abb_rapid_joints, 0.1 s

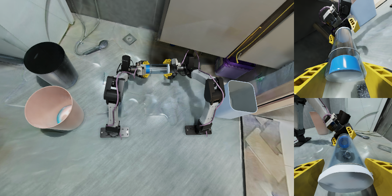R joints 12 121 79 6 -73 -38, 435 -57 154, 3 99 -17, 100 -3 5, 94. L joints -10 121 71 25 70 62, 442 69 140, 13 -98 -14, -79 -2 -61, 71. Camera -119 185 1045, 34 -10 -93, -4 -99 10
T_ROB_R: MoveAbsJ [12.1,120.8,79.0,6.4,-73.1,-37.5], vmax, fine, tool0;
T_ROB_R: g_MoveTo 94.2;
T_ROB_L: MoveAbsJ [-10.4,121.2,71.2,24.8,69.9,62.0], vmax, fine, tool0;
T_ROB_L: g_MoveTo 70.6;

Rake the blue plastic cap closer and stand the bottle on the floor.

T_ROB_R: MoveAbsJ [12.1,120.7,78.9,6.6,-73.4,-37.3], vmax, fine, tool0;
T_ROB_R: g_MoveTo 90.2;
T_ROB_L: g_MoveTo 49.9;
